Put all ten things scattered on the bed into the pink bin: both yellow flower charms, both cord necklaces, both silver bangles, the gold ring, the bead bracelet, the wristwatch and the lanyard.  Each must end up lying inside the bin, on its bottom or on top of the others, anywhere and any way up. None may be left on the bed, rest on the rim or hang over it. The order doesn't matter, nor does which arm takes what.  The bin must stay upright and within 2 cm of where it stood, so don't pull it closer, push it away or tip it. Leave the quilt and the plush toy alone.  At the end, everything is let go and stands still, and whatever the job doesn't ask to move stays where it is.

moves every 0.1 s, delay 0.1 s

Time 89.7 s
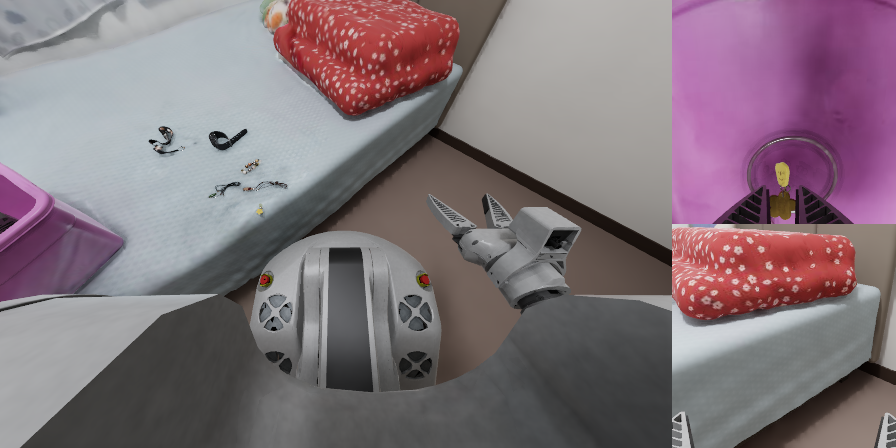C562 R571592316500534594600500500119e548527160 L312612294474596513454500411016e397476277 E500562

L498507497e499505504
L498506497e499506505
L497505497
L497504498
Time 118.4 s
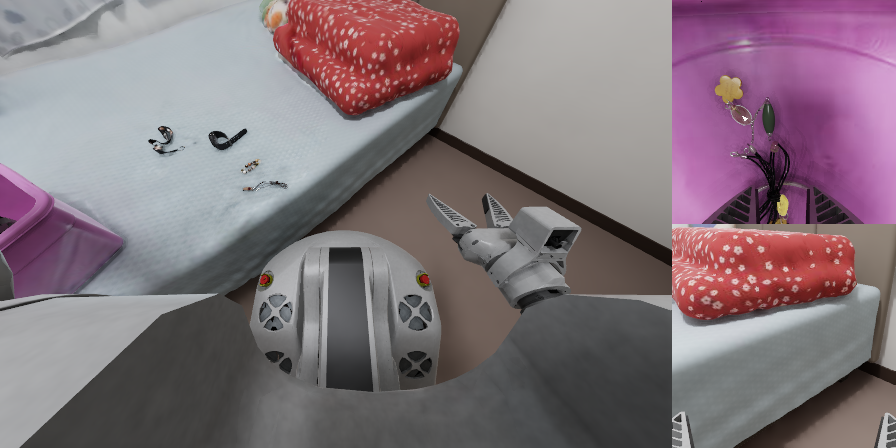C562 R570592316500534594600500500119e548527160 L318613290490599504454499411030e399495295 E500562

L510447514504499505500
L515444516506499506500e537461509
L517445514506498506500e541464509
L524448512506497506500
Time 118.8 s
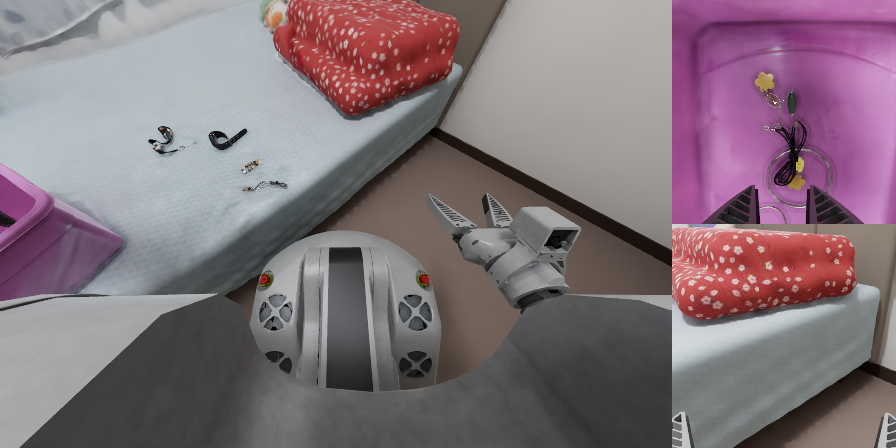C562 R571592316500534594600500500119e548527160 L322593292483598509457501410030e410481297 E500562

L528450512506497506500
L532455512506497505500
L535459513505496504500
L534469513504496503500e546491507
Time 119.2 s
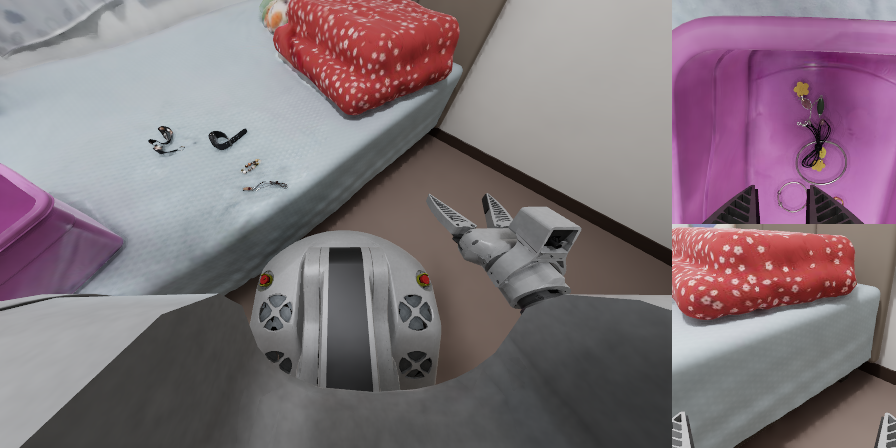C562 R571592316500534594600500500119e548527160 L334575296477596515462505408030e428469298 E500562

L531478512503496502500e541499509
L531487512501497501500
L532490513501497500500
L532494513500497500500
